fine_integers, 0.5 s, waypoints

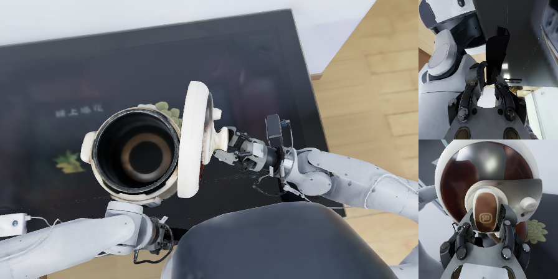R 360 -13 375, 36 90 24, 86 -22 -46, 52. L 166 159 142, -17 -25 -95, 96 -25 -11, 10. Camera 189 33 1027, 27 -4 -96, -15 -99 0
35995,-1332,37491,-13539,-4927,-12218,5192,16573,15949,14229,23692,18709,-4474,985

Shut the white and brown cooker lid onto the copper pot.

36696,897,38479,-14973,-5554,-11693,1266,16685,17970,16145,24465,17371,-5159,0
